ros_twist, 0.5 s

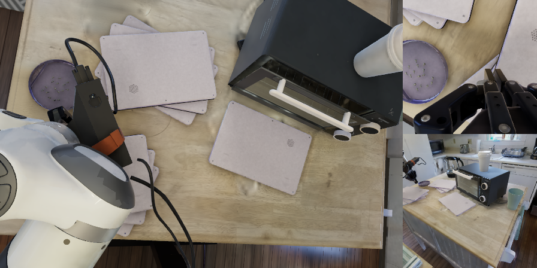R 500 276 88, 20 -15 -97, -92 -38 -13, 8. Camera 454 202 735, 7 -26 -96, -3 -97 26

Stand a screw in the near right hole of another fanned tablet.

twist: {linear: {x: 0.087, y: 0.054, z: -0.007}, angular: {x: 0.17, y: 0.17, z: -0.22}}
gripper: {position: 0.008}
